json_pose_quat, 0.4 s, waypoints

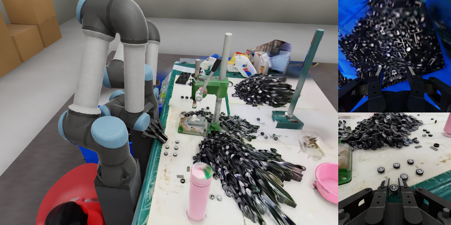R 149 -28 23, 80 -33 -50, -38 -92 1, 15. L -140 512 -267, 0 1 -100, 95 -31 0, 43. Camera 284 -805 751, -11 80 -59, 99 14 0
{"right": {"position": [0.149, -0.028, 0.023], "rotation": [0.100, 0.850, -0.168, 0.490], "gripper": 0.015}, "left": {"position": [-0.140, 0.512, -0.267], "rotation": [0.002, -0.810, -0.586, -0.002], "gripper": 0.043}}

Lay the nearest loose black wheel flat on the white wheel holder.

{"right": {"position": [0.151, -0.024, 0.059], "rotation": [0.093, 0.850, -0.164, 0.492], "gripper": 0.000}, "left": {"gripper": 0.042}}
